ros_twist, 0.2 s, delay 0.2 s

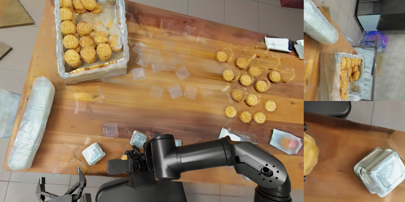R 379 13 79, 9 29 -95, 94 -34 -1, 56. L 463 227 232, 96 -15 -25, -15 -99 2, 105. Camera 481 37 948, 12 -25 -96, -37 -91 19

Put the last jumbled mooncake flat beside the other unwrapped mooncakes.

right_twist: {linear: {x: -0.001, y: -0.002, z: -0.003}, angular: {x: 0.00, y: 0.00, z: 0.00}}
right_gripper: {position: 0.052}
left_twist: {linear: {x: 0.000, y: 0.000, z: 0.000}, angular: {x: 0.00, y: 0.00, z: 0.00}}
left_gripper: {position: 0.105}
